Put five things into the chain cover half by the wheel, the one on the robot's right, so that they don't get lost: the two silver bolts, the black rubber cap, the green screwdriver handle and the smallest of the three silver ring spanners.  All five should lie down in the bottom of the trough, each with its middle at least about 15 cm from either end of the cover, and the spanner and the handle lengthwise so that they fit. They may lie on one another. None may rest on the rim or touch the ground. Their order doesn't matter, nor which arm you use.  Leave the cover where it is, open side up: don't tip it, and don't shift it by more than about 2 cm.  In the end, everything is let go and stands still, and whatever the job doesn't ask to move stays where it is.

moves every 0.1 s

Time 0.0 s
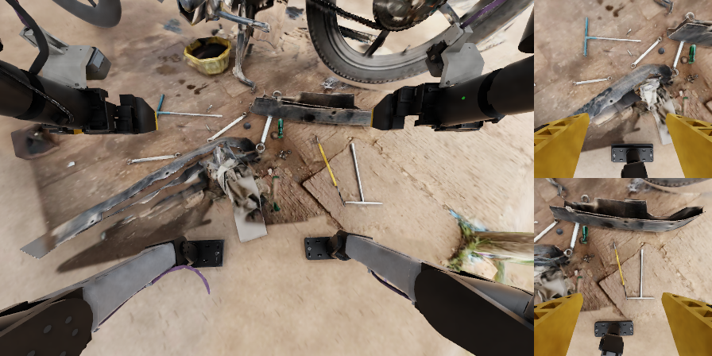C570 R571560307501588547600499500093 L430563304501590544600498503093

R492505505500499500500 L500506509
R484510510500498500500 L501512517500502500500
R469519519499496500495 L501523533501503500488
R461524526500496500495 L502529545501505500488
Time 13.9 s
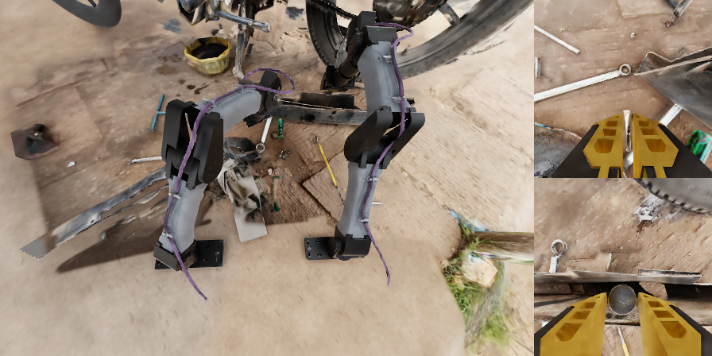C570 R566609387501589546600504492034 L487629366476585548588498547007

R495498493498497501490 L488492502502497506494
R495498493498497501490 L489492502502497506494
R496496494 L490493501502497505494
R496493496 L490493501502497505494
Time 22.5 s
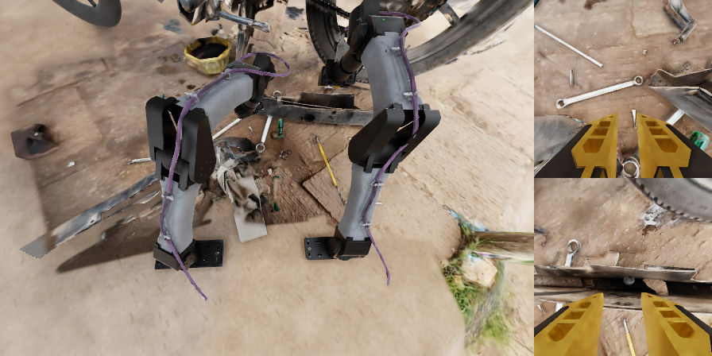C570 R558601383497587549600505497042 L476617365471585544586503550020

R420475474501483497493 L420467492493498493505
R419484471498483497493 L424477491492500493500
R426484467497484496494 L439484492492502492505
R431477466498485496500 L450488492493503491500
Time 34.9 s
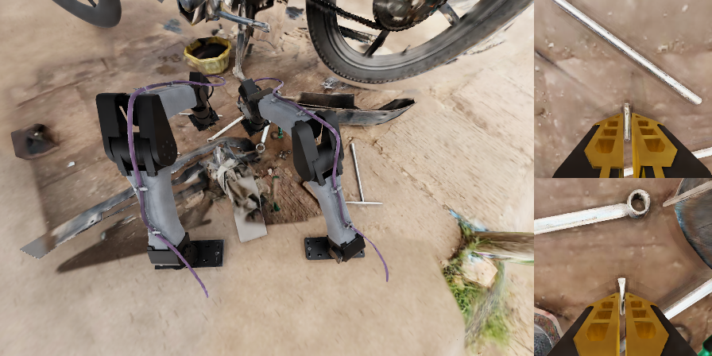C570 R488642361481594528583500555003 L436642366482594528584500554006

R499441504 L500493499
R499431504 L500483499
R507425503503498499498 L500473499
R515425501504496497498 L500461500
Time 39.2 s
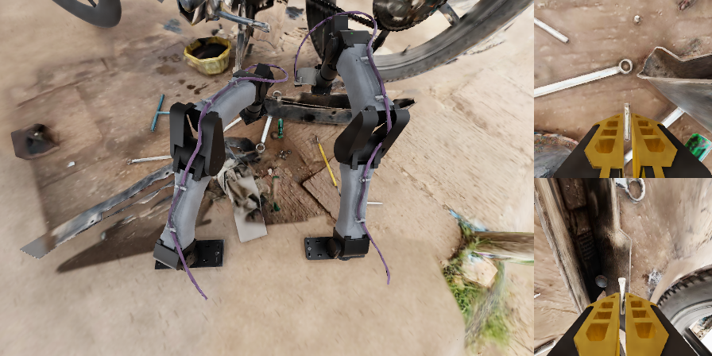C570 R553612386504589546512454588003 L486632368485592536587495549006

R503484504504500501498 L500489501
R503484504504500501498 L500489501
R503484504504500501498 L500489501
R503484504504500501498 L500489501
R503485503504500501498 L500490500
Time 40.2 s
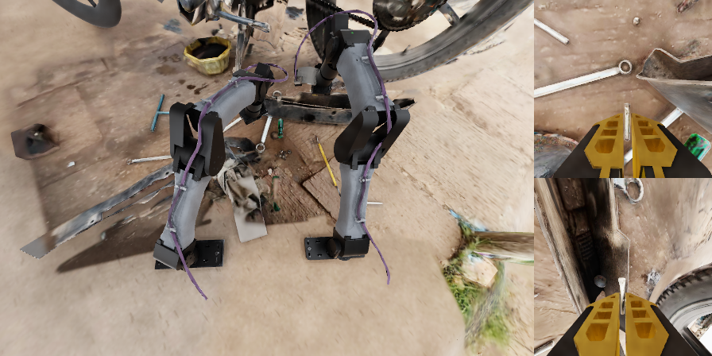C570 R553611386504589546512454588003 L486632369485592536587495549006

R503486503503500501498 L500491500
R503487503503500501498 L500491500
R503489502 L500491500
R503492501 L500491500
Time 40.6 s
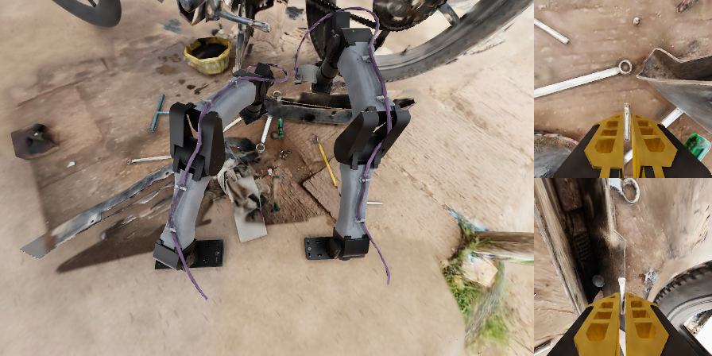C570 R553610387503588548512452587003 L486632369485592536587495549006

R503492501 L500490500
R504492501 L500491500
R503492501 L500491500
R501502501500499502498 L500504497499500501495
R499513501498498502498 L500517495496500502495
R499523501496498502498 L499524493494500502495
R500528503496499502498 L499531492493500503495
R501533505495499502498 L498537491492500503495
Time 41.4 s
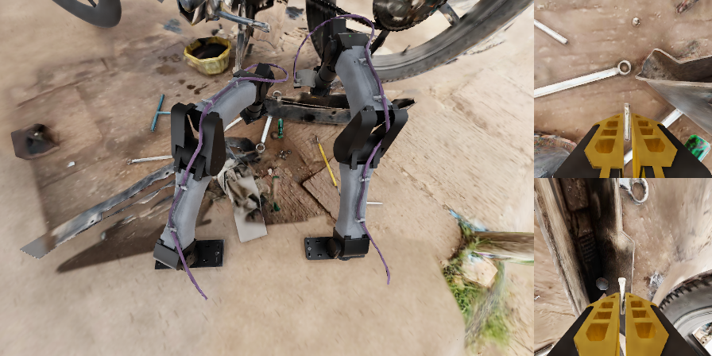C570 R552615386502590544511456589003 L486633369485592536587495550006

R501535504495500502498 L497539489491501503495
R502528504496500502498 L497534490492501503495
R502518503498501501498 L498526491494501502495
R502512504499501501498 L498522492495501502495
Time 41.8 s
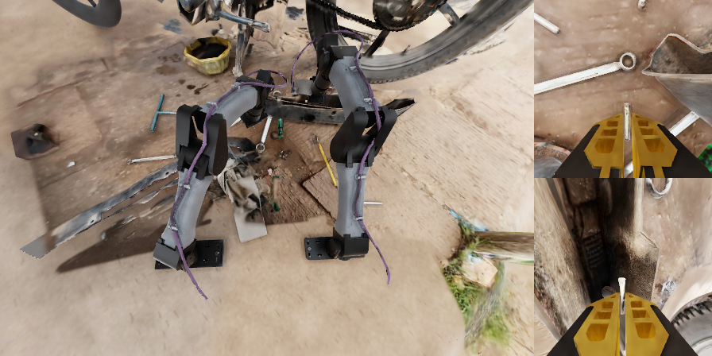C570 R552624386502592538511462592003 L486638368484593533587497550006

R503513504499501500498 L498521492495501502495
R503514503 L498521491494501502495
R503512503499502499498 L498521491494501502514
R503511502 L498521491494501502512
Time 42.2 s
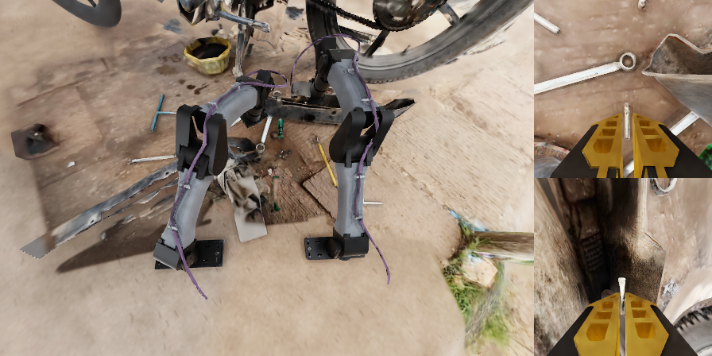C570 R552626386502592538511462592003 L486638368484593533587497550012

R503514500497502498498 L498521492495501502509
R504516500497502497498 L498521492495501502500
R505514500497502497498 L498521492495501502500
R505509498497502498498 L498521492494501502500
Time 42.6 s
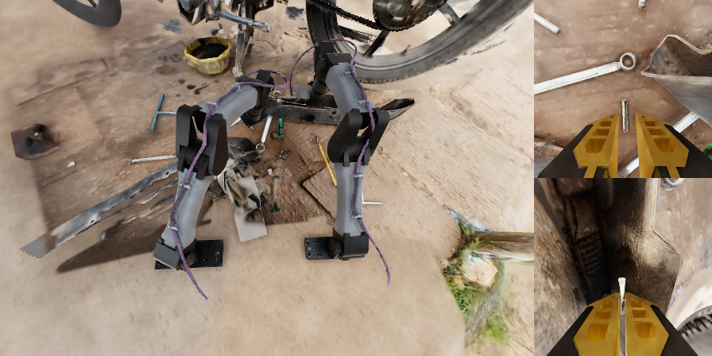C570 R552630387503593537510463592003 L486638368484593533587497550017

R504503498498502498498 L498521491494501502500
R504502497 L498519492495501502500
R504502498 L499515493496501502500
R504502498 L499514494496501501500
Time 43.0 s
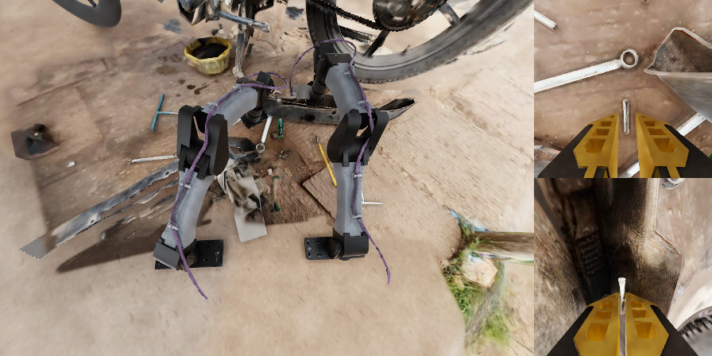C570 R552630387503593537510463592003 L486639368483593532587498550017

R504502497 L499514494496501501500
R504502497 L499514494496501501500
R504502497 L499514494496501501500
R504502497 L499514494496501501500
R504502497 L499513494496500501500
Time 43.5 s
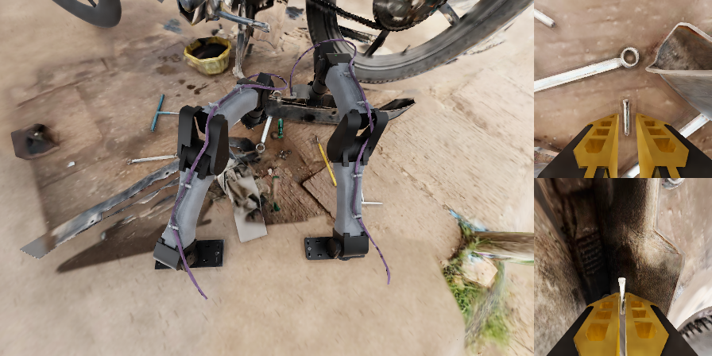C570 R552630387503593537510463592003 L486641367483593531587499550017

R504502497 L499510495497500501500
R504502497 L499506496
R504502497 L500501497
R504502497 L500501497
R504502497 L500501497
R504502497 L500501497
R504502497 L500501497
R504502497 L500501497
R504502497 L500501497
R504502497 L500501497
R504502497 L500501497
R503502497 L500501497
R504502497499502499514 L500501497
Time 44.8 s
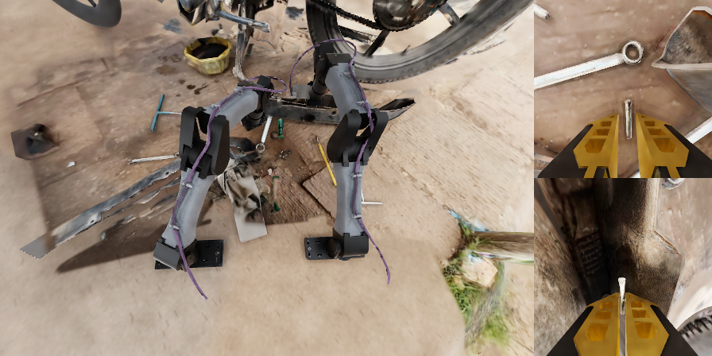C570 R552630387503593537510463592004 L486642367482594530587500550017

R503502498499502499509 L500501497
R503502497499502499506 L500501497
R503501498 L500501497
R503501498 L500501497
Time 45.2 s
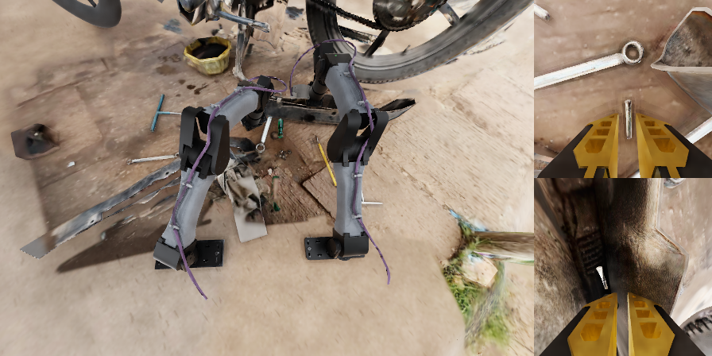C570 R553630387503593537511463592009 L486642367482594530587500550017

R503501498 L500501497
R503501498 L500501497
R503501498 L500501498
R503501498 L500501497
R503501498 L500501498
R503502498 L500501498
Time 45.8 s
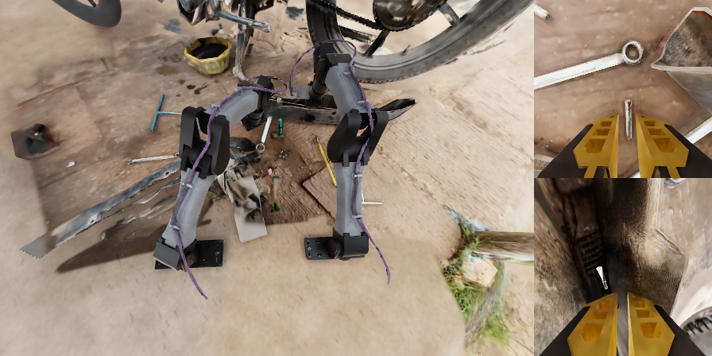C570 R553630387504593537511463592009 L486642367482594530587501550017

R503501498 L500501498
R503501498 L500501498
R503502498 L500501498
R503502498 L500501498
R503501498 L500501498
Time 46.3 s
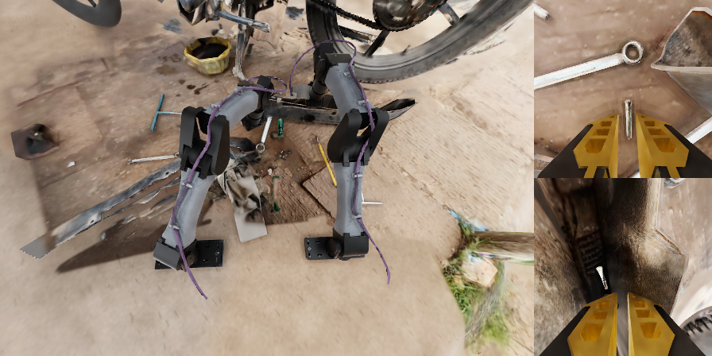C570 R553630387504593537511463592009 L486642367482594530587501550017

R503502498 L500501498
R503501498 L500501498
R503501498 L500501498
R503490500501502499500 L500491498
R503479501503502499500 L500481498
R502461502507502500500 L500469499
R502443504511501500500 L501457504
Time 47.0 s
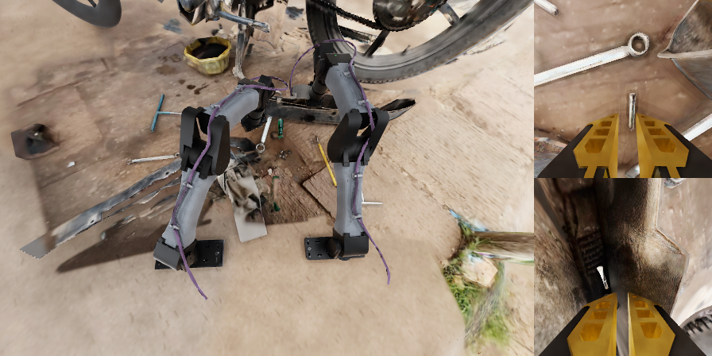C570 R553630387504593537511463592010 L485639364480595526587505549017

R502421504515501501500 L501441510506500497500
R501402503519501501500 L500435509507500497500
R481408492515507506500 L484437499503495497500
R461424482510513511500 L469432495502490496500
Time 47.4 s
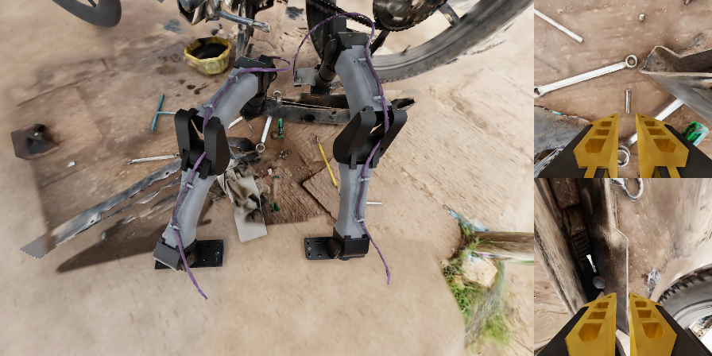C570 R552610387505588547515453587011 L485625364481594527587503550017

R438452471503519516509 L445449485500483494500
R423470465498522519509 L424460479500476492500
R421477461496526521510 L412465478504471490506
R426477460496529523506 L415465492511470489506
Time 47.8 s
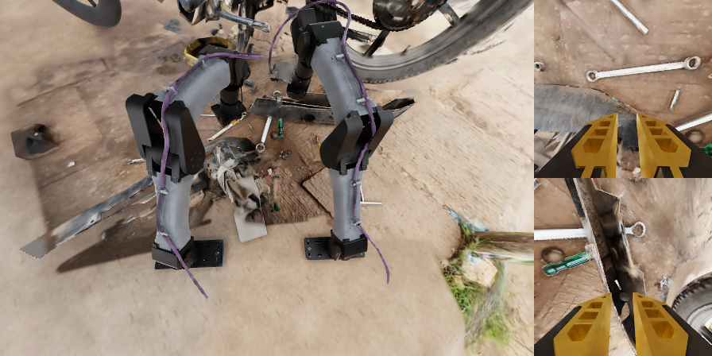C570 R530606378500590543532459585022 L466621352478597509577512563019

R431478463496533525509 L422471497514471489506
R432479464495535527506 L427475498514472489500
R434483466495532525500 L426478495513472490505
R434489468496528523500 L424477494513472491500
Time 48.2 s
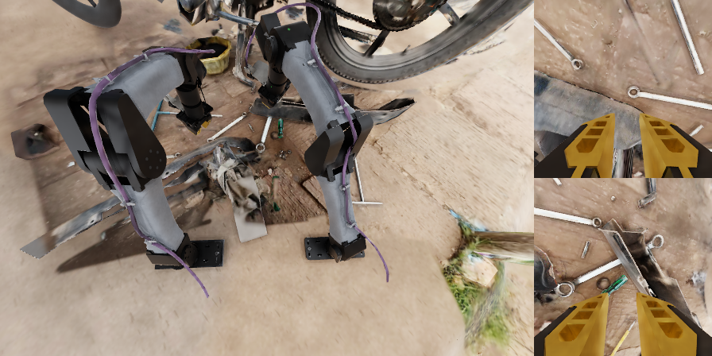C570 R505605366494592539565474572030 L437619343484599502552507585027

R443509473492525520500 L422476493513472492500
R452523477489523518500 L421476492512472493500
R469527489492520516500 L421478490511473493505
R480540495493516513500 L420479486510473494505
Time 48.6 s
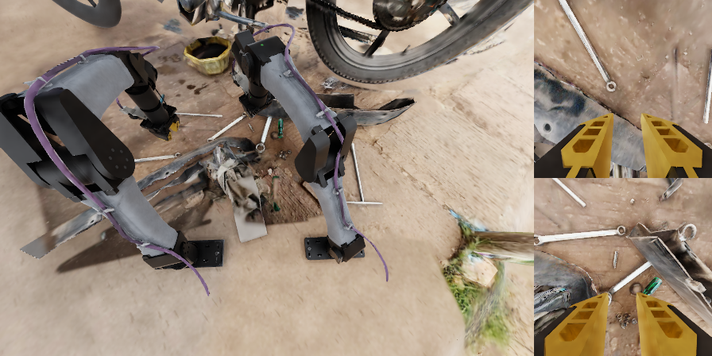C570 R493615358491595529580489559030 L412618336490600499524503597031

R488540500496512511500 L422479484508473494505
R486516508503509513500 L425480483507474494500
R483492516509506515500 L431485487506476495500
R483480518511505515500 L437498485503479495500
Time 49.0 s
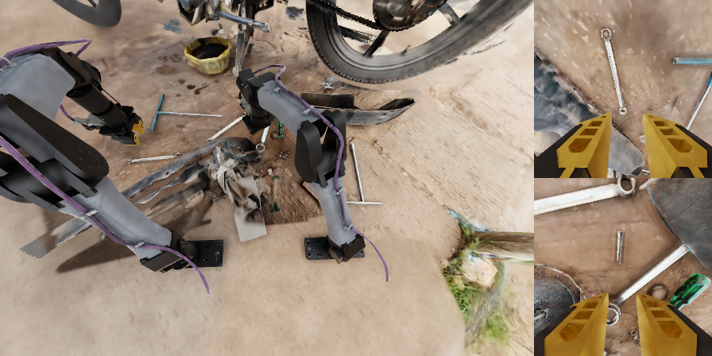C570 R493633354493598521585495552030 L390614330495600501500499600035

R485472516511503513500 L447510485501485495500
R487469515509502511500 L453514487502491497500
R488469513508501510500 L461513492504495499500
R489470511507500509500 L465512496505498501500
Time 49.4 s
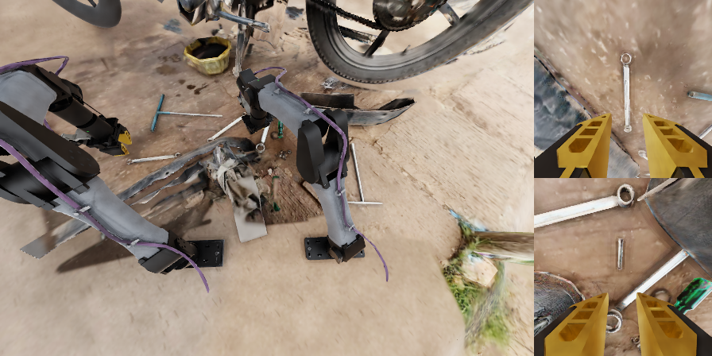C570 R492633356490596524586496550030 L376621323501600496486504599035

R490470510507500509500 L469509501506499502500
R491471510506500508500 L471509505507499503500
R492471509506500508500 L475505508507499504500
R492471509506500508500 L478500510508500504500
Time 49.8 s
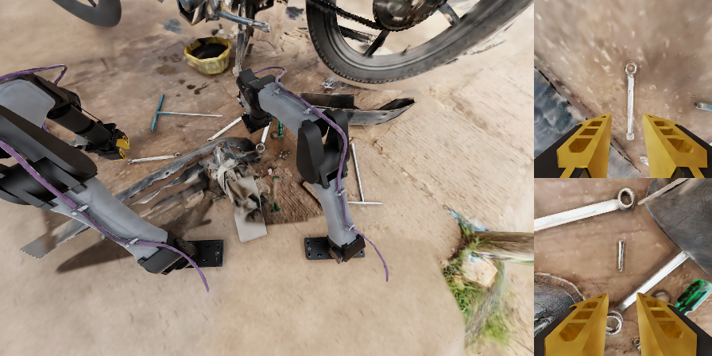C570 R492633356489596525586497550030 L373624321503600495485506599035

R492471509506500508500 L481497510507500504500
R492471509506500507500 L482496510507499504500
R492471508506500507500 L482496510507499504500
R493471508506500507500 L482496510507499504500
R493471508506500507500 L481495510507499504500
R493471508506500507500 L481495510507499504500
